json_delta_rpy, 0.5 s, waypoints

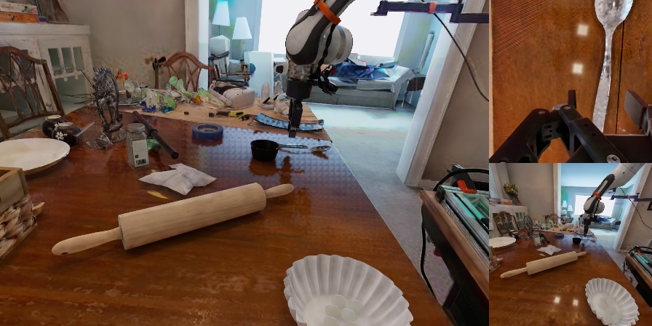R 481 -386 54, 2 0 -100, -10 99 0, 54. Camera 477 516 339, 15 -90 -42, -98 -19 7

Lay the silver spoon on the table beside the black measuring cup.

{"arm": {"position": {"x": -10.1, "y": 4.3, "z": 65.3}, "rotation": {"roll": 0.3, "pitch": 1.5, "yaw": -0.3}, "grip": 1.00}}
